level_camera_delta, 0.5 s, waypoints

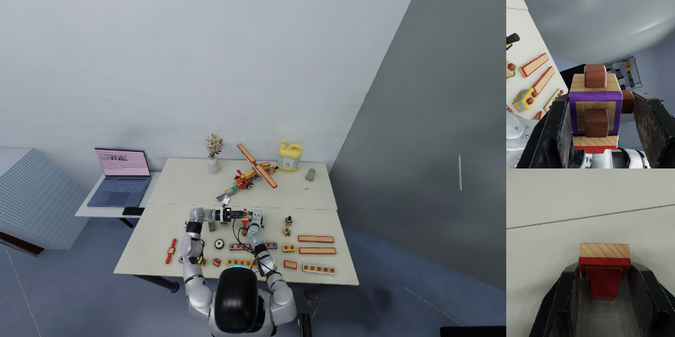R 21 1051 517, 15 51 85, 98 3 -19, 31. L -44 812 408, 100 5 4, 6 -94 -34, 42. Camera 1066, 0 76 65, 100 1 0

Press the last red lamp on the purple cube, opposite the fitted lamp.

R499487501500500500469 L505509500514502506458
